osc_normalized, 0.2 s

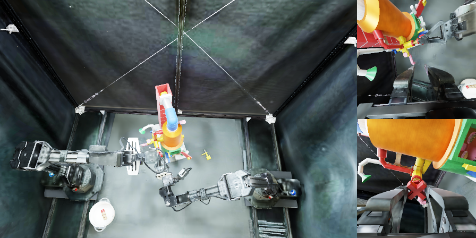R 102 72 191, 96 29 0, 7 -22 -97, 26. L 90 148 257, 37 -26 -89, -93 -6 -37, 26. Camera -207 7 1226, 44 -2 -90, 4 -100 4

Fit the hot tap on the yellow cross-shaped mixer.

[0.013, 0.008, 0.004, 0.010, -0.008, -0.002, 0.24, 0.000, 0.000, 0.000, 0.000, 0.000, 0.000, 0.15]
